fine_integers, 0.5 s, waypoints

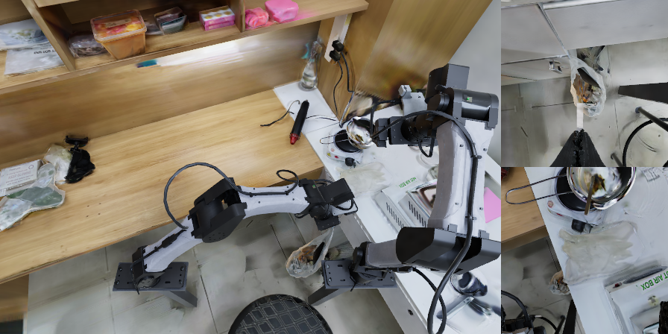R 276 -361 308, 45 -1 -89, -1 -100 1, 94. L 171 -243 26, 12 -44 -89, -97 -23 -2, 2. Camera -162 17 857, 54 -1 -84, -1 -100 0
27558,-36120,30784,30454,-54,7275,9400,17104,-24344,2587,22015,-17539,5476,213

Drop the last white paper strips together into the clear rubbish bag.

27549,-36112,30785,30458,-55,7274,9400,17075,-26660,1920,22188,-16522,6021,0
